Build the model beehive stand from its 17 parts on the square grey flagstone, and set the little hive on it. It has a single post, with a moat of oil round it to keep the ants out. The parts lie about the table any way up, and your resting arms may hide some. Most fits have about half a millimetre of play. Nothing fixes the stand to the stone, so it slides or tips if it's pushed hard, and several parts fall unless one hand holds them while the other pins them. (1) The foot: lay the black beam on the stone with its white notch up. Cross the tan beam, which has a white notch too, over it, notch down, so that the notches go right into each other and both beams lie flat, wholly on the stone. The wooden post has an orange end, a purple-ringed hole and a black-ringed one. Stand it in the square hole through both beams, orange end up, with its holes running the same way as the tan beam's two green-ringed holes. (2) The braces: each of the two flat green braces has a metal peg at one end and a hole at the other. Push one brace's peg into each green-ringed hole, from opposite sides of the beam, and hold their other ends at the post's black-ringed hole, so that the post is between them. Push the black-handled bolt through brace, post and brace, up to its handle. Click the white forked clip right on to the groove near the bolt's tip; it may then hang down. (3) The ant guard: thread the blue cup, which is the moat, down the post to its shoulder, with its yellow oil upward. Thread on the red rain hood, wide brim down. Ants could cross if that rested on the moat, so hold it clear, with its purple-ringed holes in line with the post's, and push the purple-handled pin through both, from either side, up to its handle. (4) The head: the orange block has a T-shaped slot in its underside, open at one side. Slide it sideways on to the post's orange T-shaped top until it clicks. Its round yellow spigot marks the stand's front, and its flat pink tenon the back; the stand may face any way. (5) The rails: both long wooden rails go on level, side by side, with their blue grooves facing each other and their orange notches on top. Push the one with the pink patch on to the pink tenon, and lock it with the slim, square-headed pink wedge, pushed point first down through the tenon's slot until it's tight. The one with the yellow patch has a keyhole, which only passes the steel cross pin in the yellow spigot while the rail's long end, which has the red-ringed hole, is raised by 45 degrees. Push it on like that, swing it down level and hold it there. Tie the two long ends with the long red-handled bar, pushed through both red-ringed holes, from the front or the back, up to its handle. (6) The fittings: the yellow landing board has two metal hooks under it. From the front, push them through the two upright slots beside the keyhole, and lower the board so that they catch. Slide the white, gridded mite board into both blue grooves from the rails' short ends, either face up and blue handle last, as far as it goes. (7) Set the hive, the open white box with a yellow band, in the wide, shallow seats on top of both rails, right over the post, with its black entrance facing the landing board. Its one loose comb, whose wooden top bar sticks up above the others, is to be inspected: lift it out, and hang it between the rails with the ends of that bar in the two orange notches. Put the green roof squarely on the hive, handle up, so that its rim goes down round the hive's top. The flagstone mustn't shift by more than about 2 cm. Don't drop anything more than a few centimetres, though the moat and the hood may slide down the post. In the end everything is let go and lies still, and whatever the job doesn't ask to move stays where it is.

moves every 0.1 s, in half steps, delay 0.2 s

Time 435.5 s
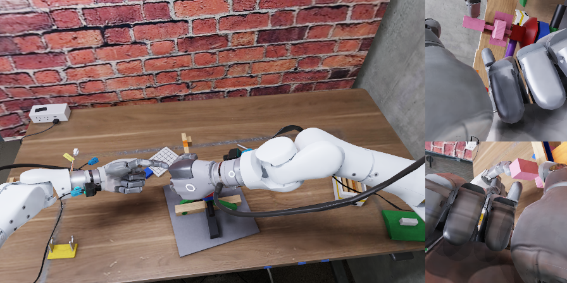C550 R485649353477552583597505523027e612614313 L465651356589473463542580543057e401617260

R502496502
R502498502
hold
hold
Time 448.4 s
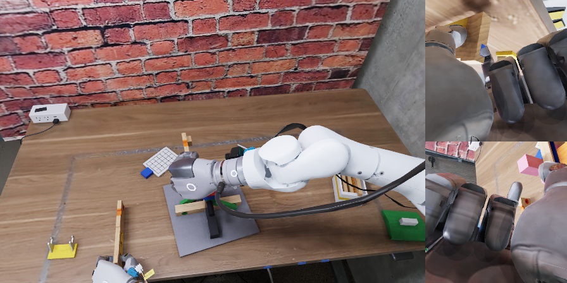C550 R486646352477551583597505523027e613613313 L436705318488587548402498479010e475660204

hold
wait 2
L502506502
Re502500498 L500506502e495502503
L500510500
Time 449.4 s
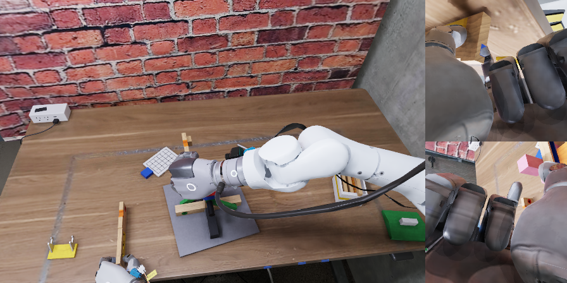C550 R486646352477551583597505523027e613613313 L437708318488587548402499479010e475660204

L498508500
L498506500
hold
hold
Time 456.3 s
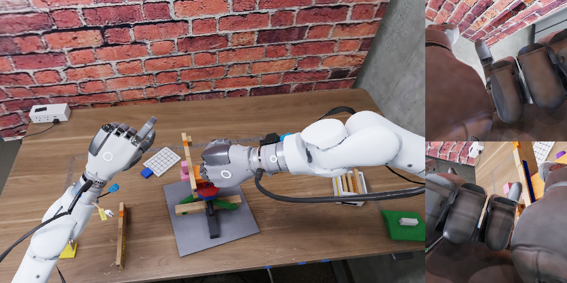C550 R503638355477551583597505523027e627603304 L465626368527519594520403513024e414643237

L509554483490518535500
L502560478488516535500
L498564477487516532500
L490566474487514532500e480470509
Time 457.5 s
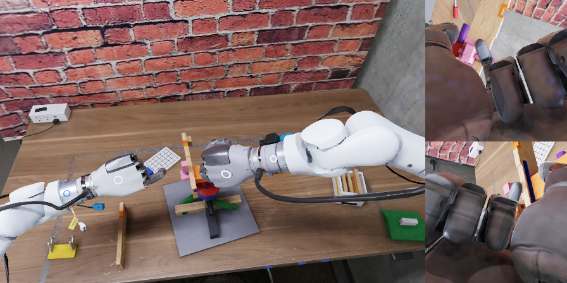C550 R503638355477551583597505523027e627603304 L463659355530556577575436518024e401625242

L474552473489506520500
L471558469486508522500
L471554469487508520500
L468552471487506520500
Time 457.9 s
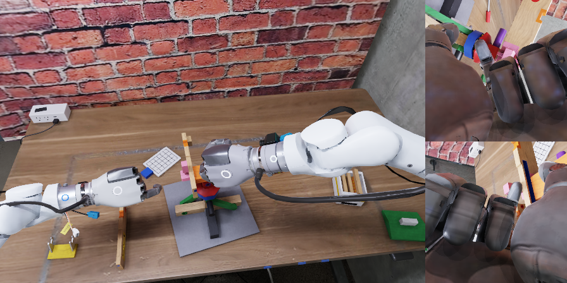C550 R503638355477551583597505523027e627603304 L458670350524567571585450519024e399621243

L467554468486506522500
L465554466486506522500
L465552468487506520500
L462552470487506520500
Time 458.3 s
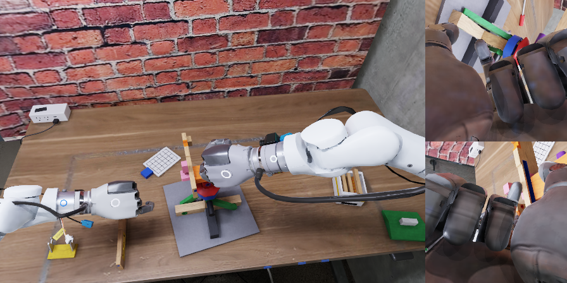C550 R503638355477551583597505523027e627603304 L452681344516576563592466519024e398618244

L460552473486504522500
L461548477489502520500
L467540480491502519500e495486507
L470532483492502515500e495486507
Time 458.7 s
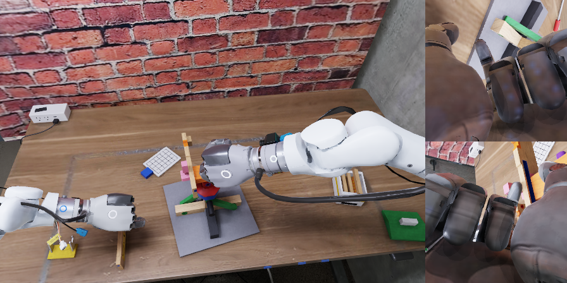C550 R503638355477551583597505523027e627603304 L444692338506583556597482517024e398617245

L476526486494502511500
L484518489495500507500
L485516490495500507500
L485514493497500508500
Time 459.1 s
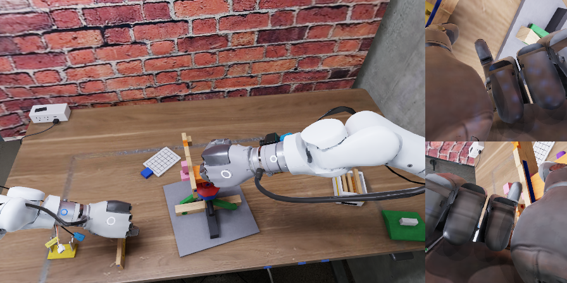C550 R503638355477551583597505523027e627603304 L439698335498585552598492517024e397615246

L489512494
L491512492497500504500
L489512492497502506500
L489512492497502506500
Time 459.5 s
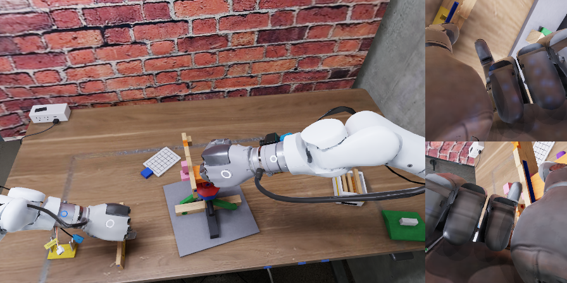C550 R503638355477551583597505523027e627603304 L436700334495586551599496517024e397615247

L493508495
L499506496
L498502498e497492506
Le497492506
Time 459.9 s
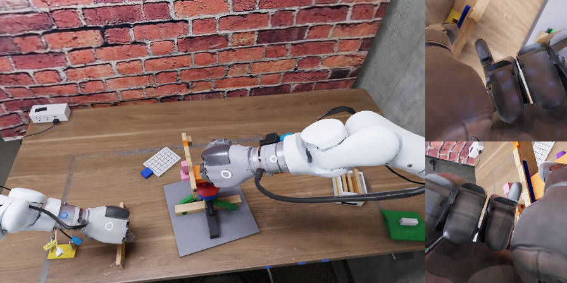C550 R503638355477551583597505523027e627603304 L435702333493586550599499516024e397615247

L496502501
hold
hold
hold
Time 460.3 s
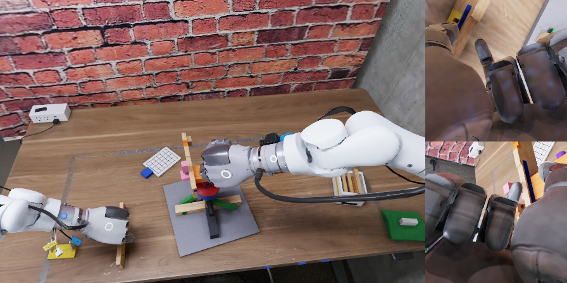C550 R503638355477551583597505523027e627603304 L434702333493587550599499516024e397614247

hold
L499512506
L498522512498498500500
L500524512
L501514508
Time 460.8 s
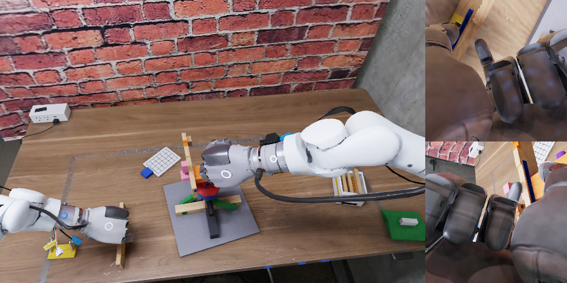C550 R503638355477551583597505523027e627603304 L434704334492587550599500516024e397615248

L499512506
L499512508
L501514506e500494514
L501508504e498490512
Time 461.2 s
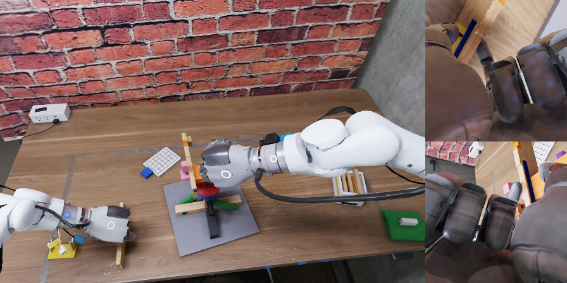C550 R503638355477551583597505523027e627603304 L434707335492587549599500517024e399617250

L493508503500500502495
L493510507500500502495
L497512508
L503506505500500500480
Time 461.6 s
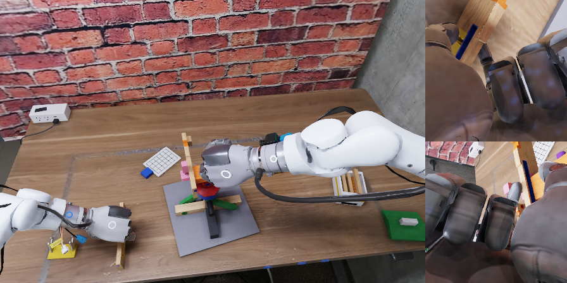C550 R503638355477551583597505523027e627603304 L433709336492587549599500517023e399617252

L502500500500500500480
L500500500500500500492
L500500500500500500492
L500500500500500500492
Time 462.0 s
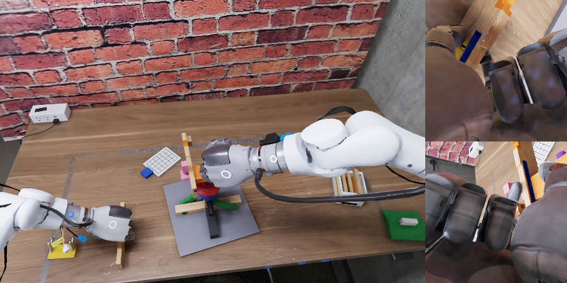C550 R503638355477551583597505523027e627603304 L433710337492587549599500517010e399617253

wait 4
R477502480505500505500 L506474511504500499492
R456504460511498510500 L510448524507498497492
R439508437510496514500 L511432532509496495492
R463508455505496509500 L504456523507498497492
R469516452507496507500 L509468534509498497492
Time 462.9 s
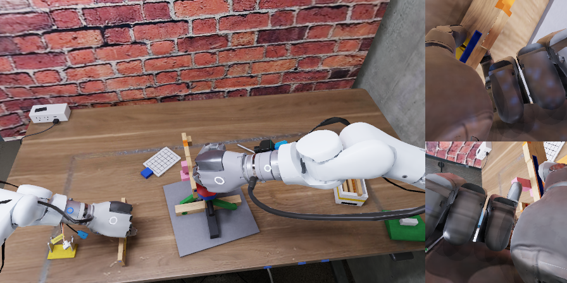C550 R498638352476545586597508523027e626606303 L435704340493586551598498517010e399616253

R469518452516500511500 L519468548513494494492
R459528429514498512500 L526460565517492493492e500496510
R471526441507496509500 L517474543513496496492e499492508
R481532452510498504500 L518476541511498496492
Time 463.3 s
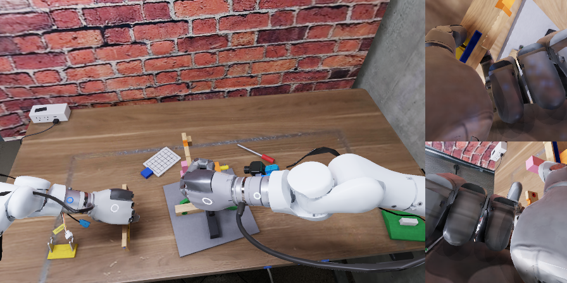C550 R491639344473533590596512524027e625614301 L438697348494582557598493520010e399615254

R490538464518502501500 L520470550513494494492
R486550449516502501500 L526460563518492491492
R491540458508500501500 L515472543513496494492
R498542475509500497500 L514472541511496494492
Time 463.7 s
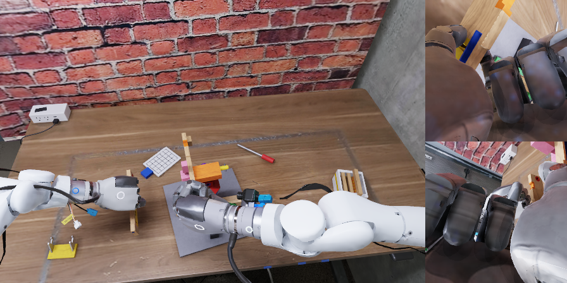C550 R488645338473521594596511525027e624623297 L442692357495577564597487523010e399615256

R504544499517504495500 L516464551513492492492
R506560499515504492500 L522452562516490490492
R505548495507502493500 L514466541511494494492
R507546509507502493500 L512466538511494494492
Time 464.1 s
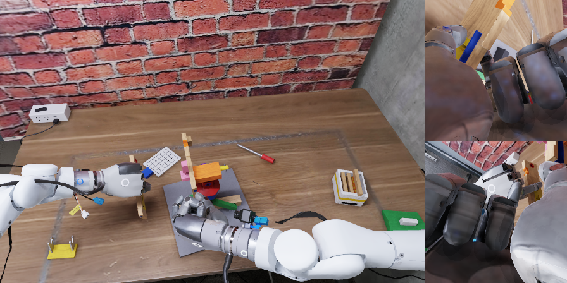C550 R488651336476509597597506524027e623630292 L445686367496571570595481526010e400617257

R511544532515502492500 L512456549513490492492
R516560541516504490500 L517448557516490490492
R512546526509502491500 L512464538509494493492e502496511
R505526509 L510464538509492493492e502496511
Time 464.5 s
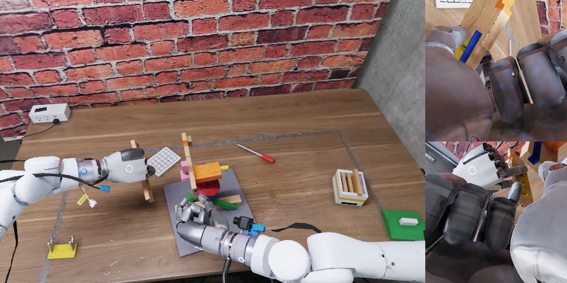C550 R490659340478501598598499522027e622632290 L448678376495565576592474529010e401618259

L509456546511490494492
L514448553514488490492
L512458538511492494492
L506458535509492493492
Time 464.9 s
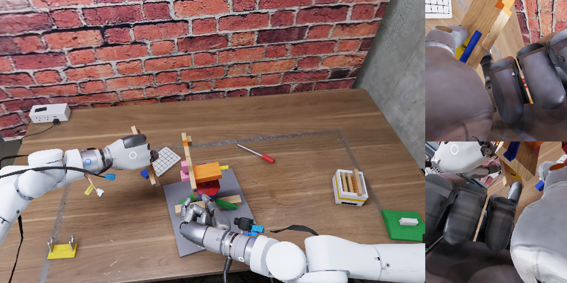C550 R491664342479499598598496521027e622633289 L451671384493560580589467532010e402619261

L509450542510490489492
L512438553512486488492
L506456535509490491492
L507456534509490491492
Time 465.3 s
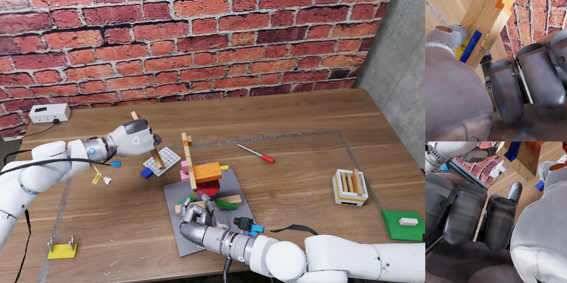C550 R491664342478499598598496522027e622633289 L453662392491555583584460536010e404620263

L508448540510488489492
L513436547510488487492
L509452532508492491492
L505450533508490489492
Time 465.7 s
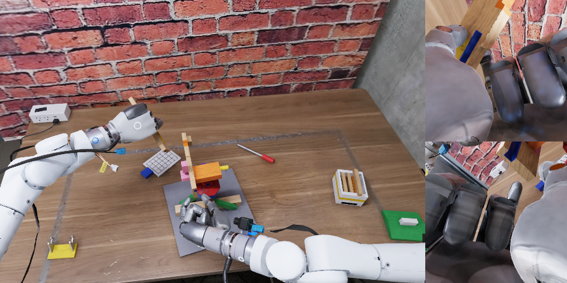C550 R491664342478499598598496522027e622633289 L454654400487550585578452540010e405622265

L504444539508484487492
L507434544508482485492
L508452528508490489492
L512450526506490489492
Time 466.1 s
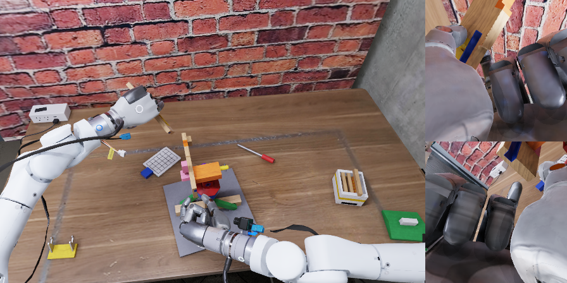C550 R491664342478499598598496522027e622633289 L455644407483547586570444545010e408624268

L513442534503484484492
L520428540505482481492
L514448525506490489492
L530460515500492488492
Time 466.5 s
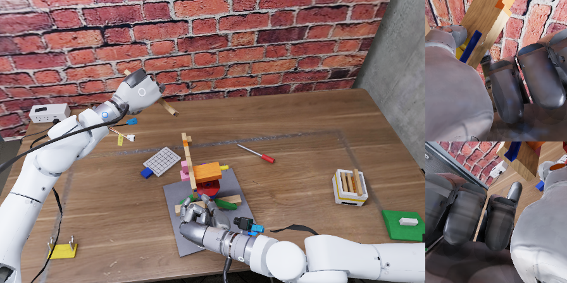C550 R491664342478499598598496522027e622633289 L456635414478547585560437550010e411626271

L546460516494488485492
L565448514497488483492
L569464499497494491492
L574484484494502499492
